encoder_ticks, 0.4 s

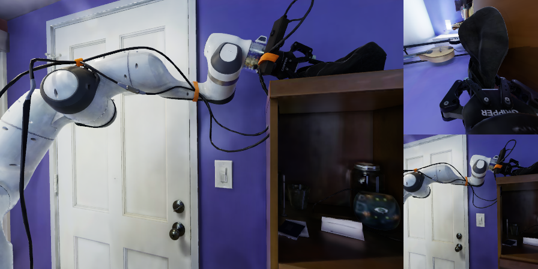R joints -27 28 -27 -61 -15 156 -53, 596 -643 467, 44 -84 -31, -3 33 -94, 61. Camera -65 -654 293, 84 55 -1, 55 -84 -1
1737,2371,1739,1358,1877,3827,1446,61

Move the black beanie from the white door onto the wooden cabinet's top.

1757,2352,1724,1327,1859,3830,1463,88
